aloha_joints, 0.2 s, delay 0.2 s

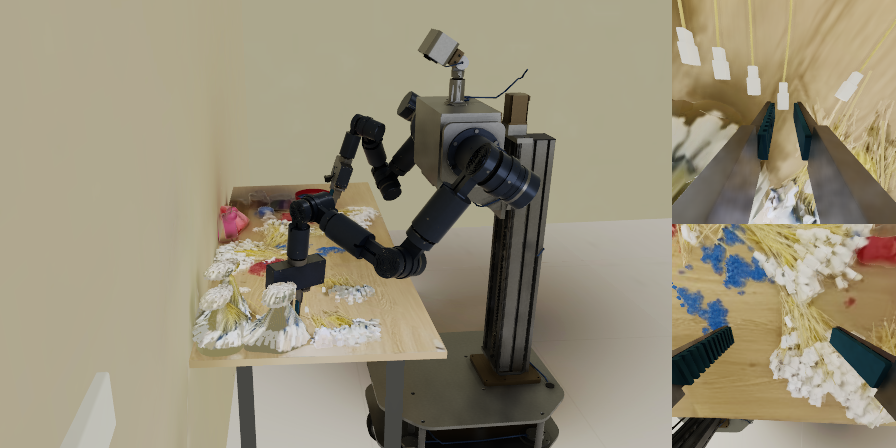R joints 121 -67 61 132 35 -127 -131, 315 -430 128, 31 1 -95, 0 -100 -1, 92. L joints -123 -99 136 -78 -18 100 13, 480 199 19, 8 -7 -99, -88 -48 -3, 18. Camera 522 1777 855, -10 -93 -34, -99 10 0
[-2.145, -1.723, 2.367, -1.357, -0.308, 1.748, 0.223, 0.20, 2.115, -1.161, 1.063, 2.310, 0.607, -2.223, -2.287, 1.00]

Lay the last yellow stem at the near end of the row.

[-2.170, -1.729, 2.363, -1.402, -0.322, 1.814, 0.206, 0.50, 2.115, -1.161, 1.063, 2.310, 0.607, -2.223, -2.287, 1.00]
